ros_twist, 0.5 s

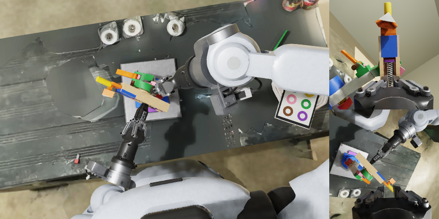R 326 -16 527, 9 49 -87, -36 83 43, 20. L 338 16 304, 87 -50 -3, -25 -48 84, 12. Camera 118 1 1500, 16 -3 -99, -18 -98 0

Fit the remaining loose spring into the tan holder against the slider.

right_twist: {linear: {x: 0.000, y: 0.000, z: 0.000}, angular: {x: 0.00, y: 0.00, z: 0.00}}
right_gripper: {position: 0.021}
left_twist: {linear: {x: 0.019, y: -0.012, z: 0.001}, angular: {x: 0.00, y: 0.00, z: 0.00}}
left_gripper: {position: 0.000}
